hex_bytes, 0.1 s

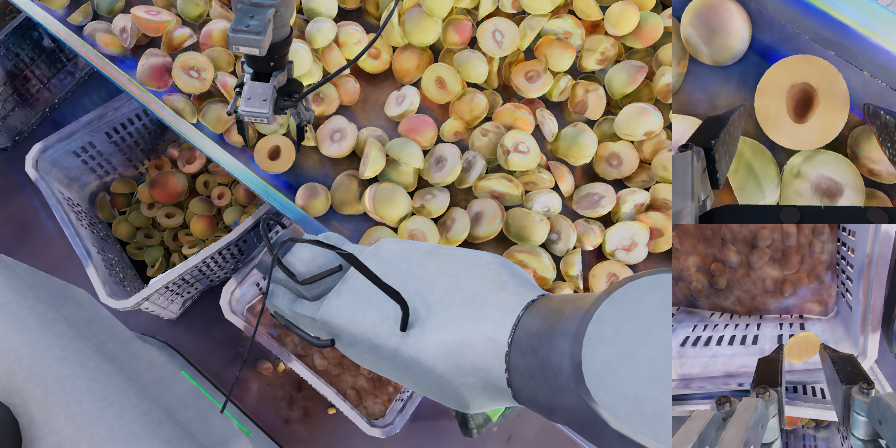R -70 799 154, -17 97 15, -65 0 -76, 24. L -99 720 366, -4 93 -37, -99 1 12, 75. Camera 1160, -1 95 32, 100 1 0

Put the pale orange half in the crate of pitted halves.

8077F88428077FB7FDCD77FA7FC8128008008003EE
